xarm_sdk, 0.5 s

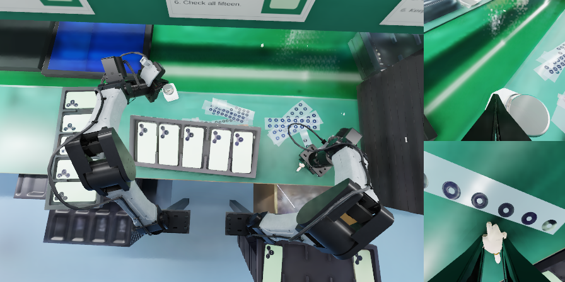R 235 -369 13, -1 1 -100, -74 -67 0, 25. L 509 183 95, 51 -63 -59, -76 -65 3, 0. Camera 149 -7 780, 20 0 -98, 4 -100 0
right.set_servo_cartesian([234.9, -368.7, 13.1, 180.0, 0.9, -47.8])
right.set_gripper_position(215)
left.set_servo_cartesian([509.2, 182.8, 95.1, 177.5, -54.0, -47.7])
left.set_gripper_position(0)

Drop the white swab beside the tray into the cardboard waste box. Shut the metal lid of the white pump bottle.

right.set_servo_cartesian([234.9, -365.7, 9.1, 179.9, 1.6, -47.9])
right.set_gripper_position(0)
left.set_servo_cartesian([503.0, 184.5, 93.7, 176.9, -53.5, -47.1])
